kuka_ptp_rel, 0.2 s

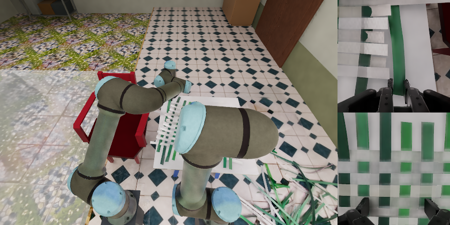R joints 85 -80 136 -146 -91 7, 399 -132 4, 0 0 -100, 20 98 0, 87. L joints 64 -43 69 -117 -91 -15, 742 13 19, -1 0 -100, 19 98 0, 18. Camera -127 -23 908, 64 4 -77, 4 -100 -1

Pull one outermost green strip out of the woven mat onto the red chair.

R: GRIP(87.1)
L: PTP_REL {A1 0.11, A2 -0.03, A3 0.07, A4 -0.04, A5 0.00, A6 0.11}
L: GRIP(0.4)
